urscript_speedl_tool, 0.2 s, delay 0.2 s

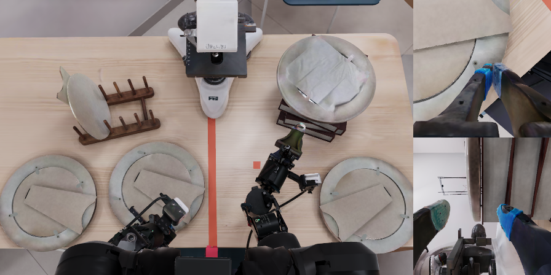R 203 877 331, 50 0 86, 0 100 0, 51. L -98 967 117, 30 91 27, 70 -1 -72, 0. Camera 998, -1 94 34, 100 1 0

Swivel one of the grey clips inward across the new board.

speedl(in_tool([0.000, 0.000, 0.000, 0.00, 0.00, 0.00]), a=5) # right
rq_move(114) # right
speedl(in_tool([0.002, -0.038, 0.001, 0.00, 0.00, 0.00]), a=5) # left
rq_move(255) # left
